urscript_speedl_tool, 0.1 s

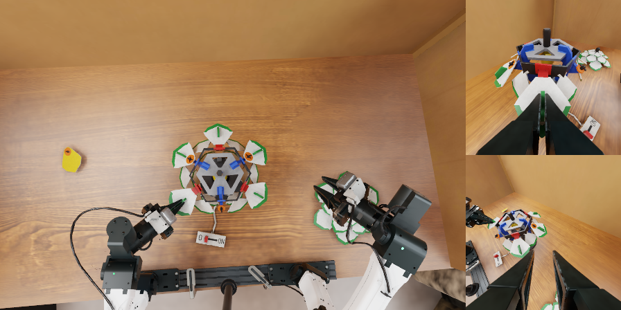R 231 780 23, -66 49 58, 70 11 71, 27. L -141 908 -25, 70 38 60, 64 4 -77, 6. Camera 1115, 1 99 12, 100 -1 0

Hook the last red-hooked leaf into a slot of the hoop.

speedl(in_tool([0.000, 0.000, 0.000, 0.00, 0.00, 0.00]), a=5) # right
rq_move(185) # right
speedl(in_tool([-0.020, -0.001, 0.009, 0.01, 0.40, 0.02]), a=5) # left
rq_move(255) # left
